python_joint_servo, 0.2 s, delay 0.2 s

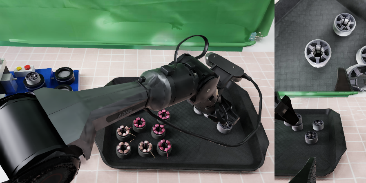R joints 0 -3 2 4 22 -3, 174 -293 138, 95 2 -31, 3 -100 0, 100. L joints -52 130 -110 3 37 -5, 370 -166 89, 38 -44 -81, -75 -66 0, 35. Camera 17 28 521, 68 -2 -73, 0 -100 2
right.servo_j([-0.007, -0.045, 0.043, 0.064, 0.388, -0.050])
right.gripper.move(0.100)
left.servo_j([-0.909, 2.275, -1.920, 0.052, 0.654, -0.085])
left.gripper.move(0.035)

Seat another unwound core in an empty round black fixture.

left.servo_j([-0.680, 2.027, -1.548, 0.105, 0.489, -0.153])
left.gripper.move(0.025)
